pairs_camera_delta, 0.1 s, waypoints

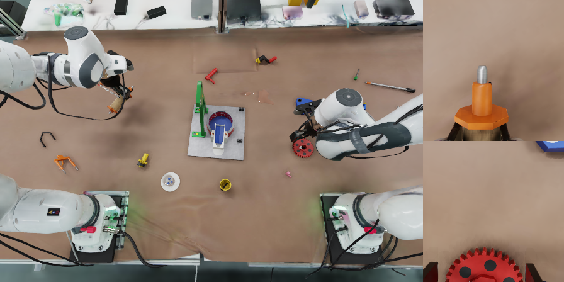R 409 -11 938, 2 33 94, 96 -26 7, 84. L -404 -208 957, 2 32 95, 84 50 -19, 36. Camera 930, -3 -33 -94

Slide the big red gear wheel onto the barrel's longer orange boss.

R: position x=+0 y=+2 z=+17 rotation rx=+0.3 ry=-0.5 rz=+0.1 grip=+1 | L: position x=+0 y=+0 z=+1 rotation rx=+0.2 ry=-0.2 rz=-0.1 grip=-36
